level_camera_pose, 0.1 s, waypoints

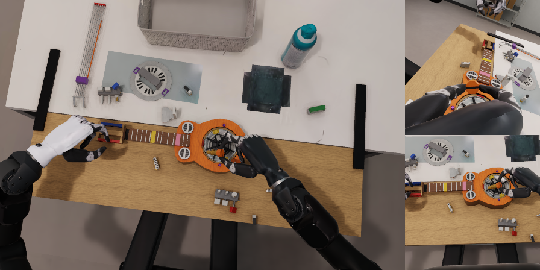R 50 892 138, -89 46 4, -9 -26 96, 18, tips -16 96 167, -15 140 177, -33 104 137, -39 104 115, -53 104 115. L -237 861 153, 79 53 -31, 49 -24 84, 18, tips 42 111 146, 41 158 145, 50 116 106, 63 116 91, 86 113 82. Camera 1038, 0 98 20, 100 0 0
R512723284411546504491474596018t500500500i500500500m500500500r500500500l500500500 L441715288579553469549476584018t500500500i500500500m500500500r500500500l500500500

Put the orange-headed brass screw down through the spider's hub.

R513723287420560499481476595000 L431716288572566478548476585022i500499500
